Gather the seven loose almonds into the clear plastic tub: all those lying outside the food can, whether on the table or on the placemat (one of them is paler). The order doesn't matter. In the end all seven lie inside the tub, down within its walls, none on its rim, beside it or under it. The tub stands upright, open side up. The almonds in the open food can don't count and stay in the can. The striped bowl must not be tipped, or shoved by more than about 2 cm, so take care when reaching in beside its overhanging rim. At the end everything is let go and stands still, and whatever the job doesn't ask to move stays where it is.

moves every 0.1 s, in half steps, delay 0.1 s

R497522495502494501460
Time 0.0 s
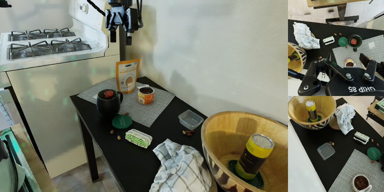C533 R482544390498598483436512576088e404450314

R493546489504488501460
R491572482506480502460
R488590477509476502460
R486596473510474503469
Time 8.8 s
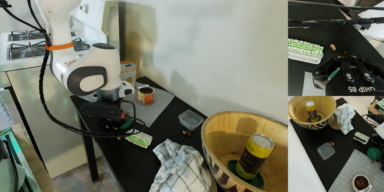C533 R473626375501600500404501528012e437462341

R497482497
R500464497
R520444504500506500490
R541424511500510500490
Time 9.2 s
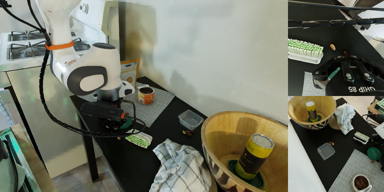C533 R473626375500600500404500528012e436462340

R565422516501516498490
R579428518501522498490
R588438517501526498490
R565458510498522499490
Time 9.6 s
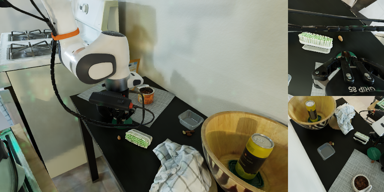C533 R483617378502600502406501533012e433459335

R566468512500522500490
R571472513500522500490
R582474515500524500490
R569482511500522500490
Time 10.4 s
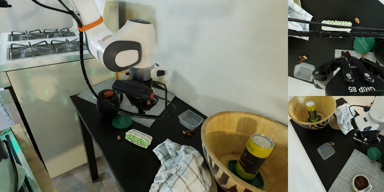C533 R504609383504600504413502550012e436460335

R578496513499522502490
R582498515499524502490
R594496516500526500490
R578498513499522502490
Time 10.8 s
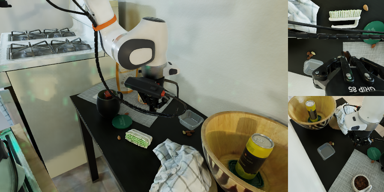C533 R515608386506600505418502557012e441463337

R580502510499522502490
R585506511500524503490
R596506513502526501490
R580506510500522500490
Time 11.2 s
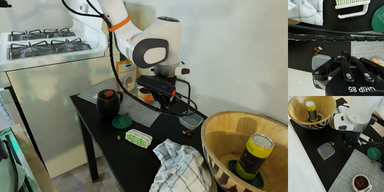C533 R527607388507600506424501565012e446467340

R583510510500524500490
R584514509502526501490
R593516511502528501490
R579514506500522503490
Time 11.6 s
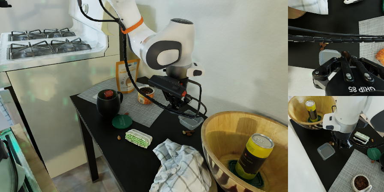C533 R539608390508599508431500572012e451472342

R577524505500522503490
R571530505500522503490
R569532506500522503490
R551526504499518502490
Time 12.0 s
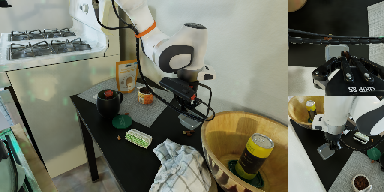C533 R549611391509599509438498578012e457478344

R540528502499514502490
R527528502499510502490
R521528502497508500490
R520526501497508500490
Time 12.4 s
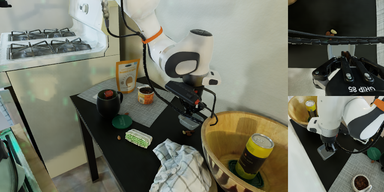C533 R554616391509599510441497581012e461483345

R517520501497508500490
R514518502497506500490
R513516500497506500490
R511516499
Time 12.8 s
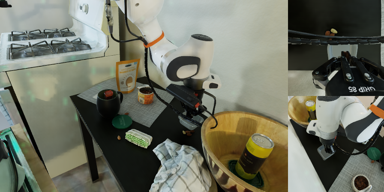C533 R555619392508599509442497582012e463486346

R510518498
R510512498
R510506498
R508502499
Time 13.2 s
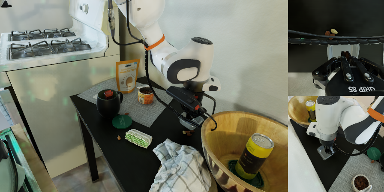C533 R556622392508599509442497582012e464488347

R508498499
R507498498
R507498498
R507498498
R507498498
R507498498
R505498497
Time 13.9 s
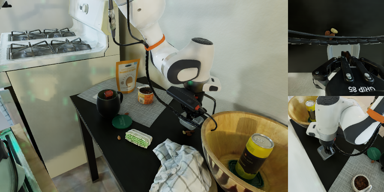C533 R556622392508599509443497582012e464488347

R504500498
R503500497
hold
hold
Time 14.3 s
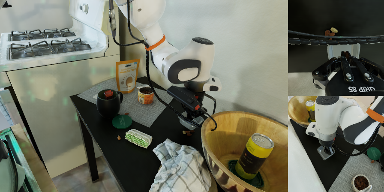C533 R557621392508599509444497583012e464488347

hold
hold
hold
hold
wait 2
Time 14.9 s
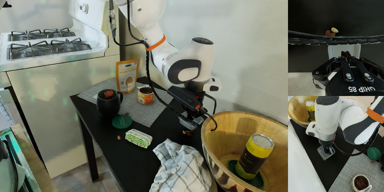C533 R557621392509599509445498583012e464488347

hold
hold
hold
hold
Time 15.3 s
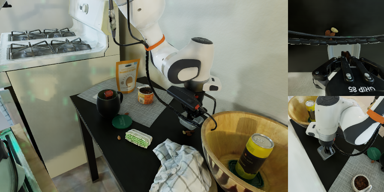C533 R557622392509599508444498583012e464488348

hold
hold
R498500499500500500514
R498500499500500500509
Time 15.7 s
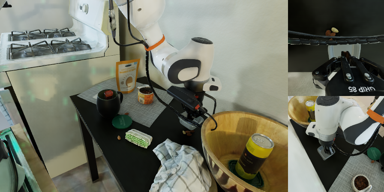C533 R557622392509599508444498583012e464488348

R498500499500500500509
hold
hold
hold
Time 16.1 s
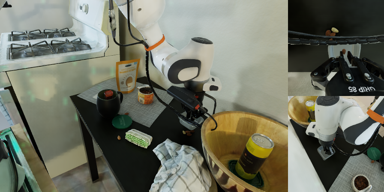C533 R557622392509599508444498583021e464488348

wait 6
R494478498502500501508
R491456495500500503508
R465434492496500507506
R441416486492500512500
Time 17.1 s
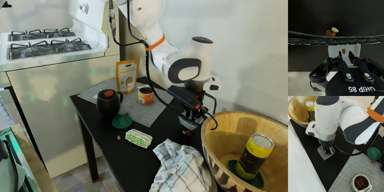C533 R557620392508599508444498583029e463487347

R413420489490500518500
R393434490488500521500
R383448493486502522500
R407466492489502517500
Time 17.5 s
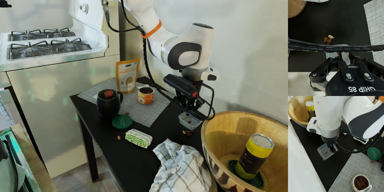C533 R548611391500600503445498583029e458480346

R407478495490500515500
R405486498490500515500
R395490500489500517500
R412488502491500513500
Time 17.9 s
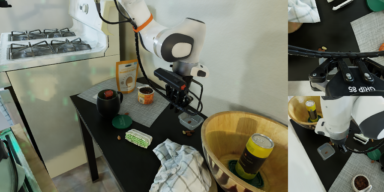C533 R535609391491600497445498584029e454476346

R413490507491500513500
R409492509490500515500
R400494512487502518500
R416494513490500515500
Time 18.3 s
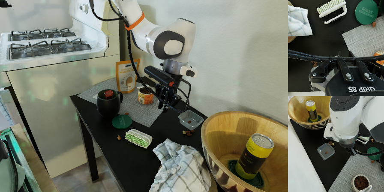C533 R523610392484598491446499584029e451474348

R414494521487500518500
R411496527485500521500
R410498532485500524500
R415500548480500530500
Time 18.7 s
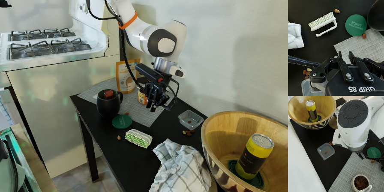C533 R510611394474595483446500584029e449475350

R424506559475500536500
R452510554481500529500
R465518557481500529500
R469522552483502530500
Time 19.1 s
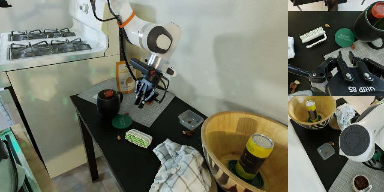C533 R498610399461588472446503584029e449479355

R477518546486502525500
R478522547491502523500
R475522545493502520500
R475516542494502519500
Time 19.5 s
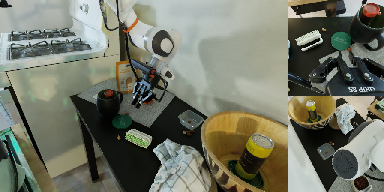C533 R494613402452580464446505584029e453488360

R476516537498504514500
R477514533501504514500
R477514527502504513500
R477512527504504511500
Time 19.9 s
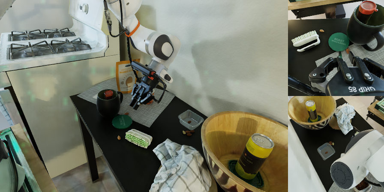C533 R492616403448576460445506583029e455493363

R476512525505504510500
R475512523506504508500
R478508523506504508500
R479506524508504506500
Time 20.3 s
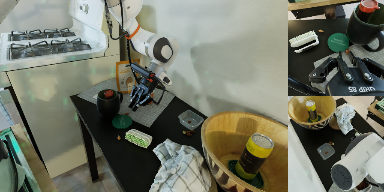C533 R491618403447574459445506583029e456495364

R482502524508504506500
R484500525508504506500
R484500525506504505500
R484500525506504505500
R484500525508504506500
R484500525508504506500
R484500525508504506500
R485500524508504506500
R485500524508504506500
R485500524508504506500
R484500525508504506500
R485500524508504506500
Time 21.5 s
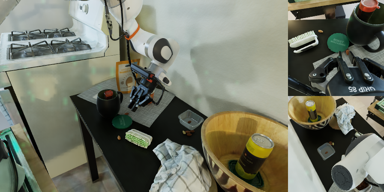C533 R490618403447574459445506583029e456495364

R488500521506502505500
R490500518505502504500
R491500516505502504500
R491500516505502504500
R491500516505502504500
R491500516505502504500
R491500516505502504500
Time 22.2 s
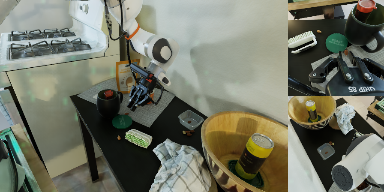C533 R489618404446574460446505584029e456495364

R494500513505502504500
R497500510
R499502504
hold
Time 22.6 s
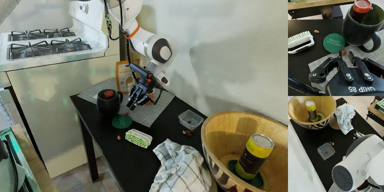C533 R488618405445574462447504584029e456496364

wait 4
R498504499503490505500
R495510496504482511500
R492516494502476513500
R492520491501474514500
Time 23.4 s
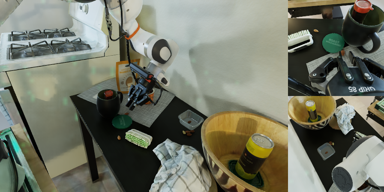C533 R487619406444573461444500583029e456497365

R492524485501480508500
R494522482499486504500
R498516480497490500500
R501512480497492497500
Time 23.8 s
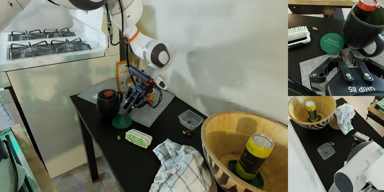C533 R484622406442570459438496579029e457500366

R501512480498492496500
R501508483498492496500
R500508482498492496500
R498510480498492496500
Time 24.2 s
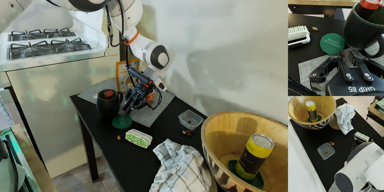C533 R484623405442569458438496578029e457501366

R501512480500494494500
R503512481500494494500
R506514484500494494500
R506516487500494494500
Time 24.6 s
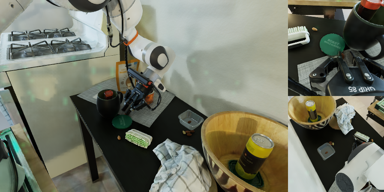C533 R483624404441569457438496578029e457501366

R506514487500494494500
R508514488501494493500
R509512489501494493500
R509510489501494493500
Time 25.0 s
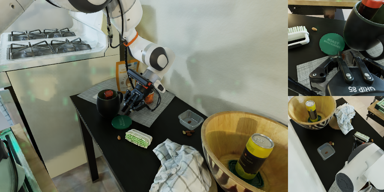C533 R483625404441569457438496578029e457501366

R508508488501494493500
R508508488501494493500
R508508488501494493500
R508508488501494493500
R508508488501494493500
R509508489502494494500
R508508488501496496500
R506508490
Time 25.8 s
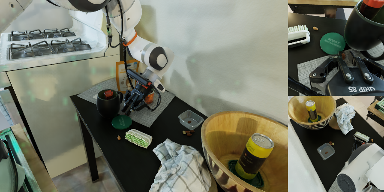C533 R483625404443570456436496577029e457501366

R505508491
R505508491
R504508493
R504508493
R504508493
R504508493
R504508493
R504508493
R502506494
R502506494
R502506494
R502506494
R502506494
R502506494
R502504494
R502500494
R502500494501500498471
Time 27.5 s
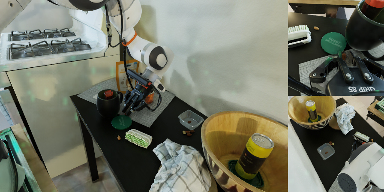C533 R483625403444570456436497577029e457500366

R501500496501500498471
R500500497500500500475
R495500503502500501485
R493500505502500501488
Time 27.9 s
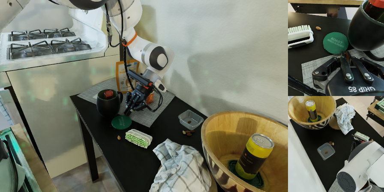C533 R485625402445571456435498576013e457500366

R493500505502500501488
R493500505500500500488
R493500505
R493500505
R493500505
R493500505
R493500505
R493500505
R493500505
R493500505
R495500503
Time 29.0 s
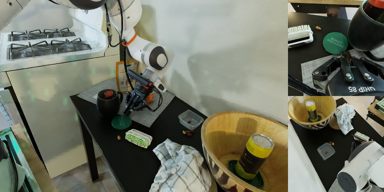C533 R484625402445571455435497576013e457499366

R497500503
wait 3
R511486509
R521472518
R535460517505504494490
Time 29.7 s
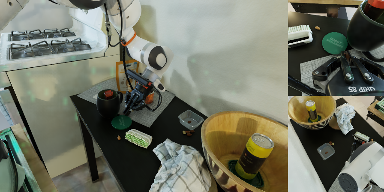C533 R484625402445571455435497576013e457499366

R550448516508504488490
R561444496515504479490
R568444476520506470490
R571448453524506463490
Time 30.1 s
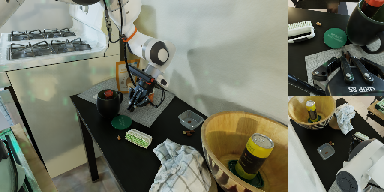C533 R490622406450577460435498576013e456496364

R571448435526504460490
R574450431527504462490
R577450434524502465490
R570454442522502471490
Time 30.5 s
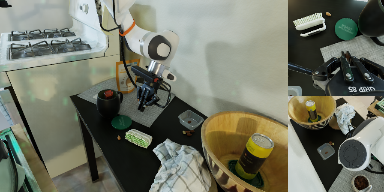C533 R503618401467591474438500578013e452483357

R577460452519502474490
R583464460517502477490
R594466467515502479490
R577470474510502485490
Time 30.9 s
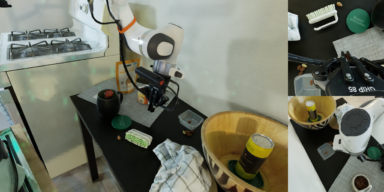C533 R512615397479596484439500579013e450476351

R580472476510502485490
R588474480510502485490
R598476481514502483490
R582478483510502488490
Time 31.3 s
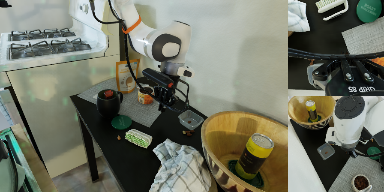C533 R526612394489599491441501581013e452476348

R588482486512502486490
R594488491514502486490
R607492494516504485490
R589498497513504490490
